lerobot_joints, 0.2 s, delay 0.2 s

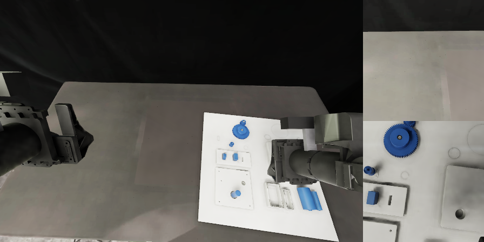R joints -2 86 64 -43 -2 -3, 313 -259 95, 42 1 -91, 2 -100 0, 39. L joints -1 72 73 -40 1 0, 344 243 236, 78 -3 -62, -3 -100 1, 74. Camera 212 8 533, 52 1 -85, 1 -100 0
{"right_j1.pos": -2.3, "right_j2.pos": 85.8, "right_j3.pos": 63.7, "right_j4.pos": -43.0, "right_j5.pos": -1.7, "right_j6.pos": -3.0, "right_grip.pos": 53, "left_j1.pos": -1.1, "left_j2.pos": 71.6, "left_j3.pos": 72.8, "left_j4.pos": -39.6, "left_j5.pos": 0.7, "left_j6.pos": 0.3, "left_grip.pos": 100}

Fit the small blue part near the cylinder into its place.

{"right_j1.pos": -9.3, "right_j2.pos": 95.7, "right_j3.pos": 76.9, "right_j4.pos": -47.7, "right_j5.pos": -1.8, "right_j6.pos": -2.3, "right_grip.pos": 53, "left_j1.pos": -1.1, "left_j2.pos": 71.6, "left_j3.pos": 72.8, "left_j4.pos": -39.6, "left_j5.pos": 0.7, "left_j6.pos": 0.3, "left_grip.pos": 100}
